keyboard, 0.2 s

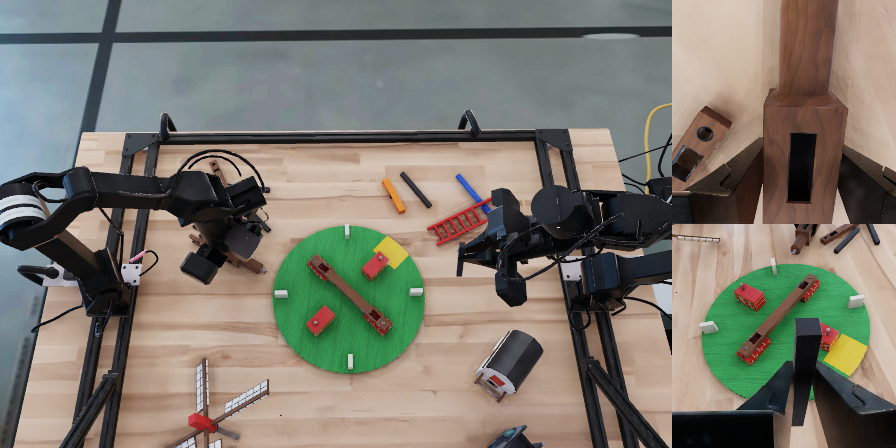R 211 816 315, -79 61 3, 11 10 99, 9. L -226 998 395, 3 100 -1, -47 0 -88, 34. Camera 1022, 0 91 41, 100 1 0

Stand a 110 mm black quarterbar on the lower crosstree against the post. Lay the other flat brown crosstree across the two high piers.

R> r4 s8 i4 q3 j1 x9 L> x34
